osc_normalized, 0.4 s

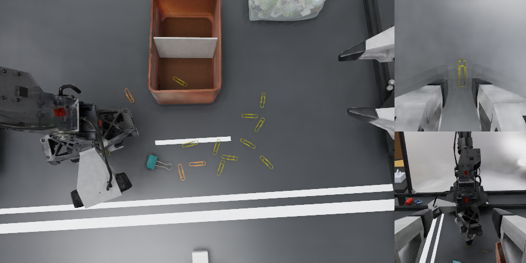R -2 -179 329, 0 100 7, 100 0 -1, 57. L 0 169 28, 0 0 -100, -30 96 0, 22. Camera -130 6 714, 21 -2 -98, -6 -100 1

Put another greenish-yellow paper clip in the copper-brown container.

[0.000, 0.000, 0.000, 0.000, 0.000, 0.000, -1.00, -0.012, 0.025, -0.091, 0.000, 0.000, 0.003, 0.21]
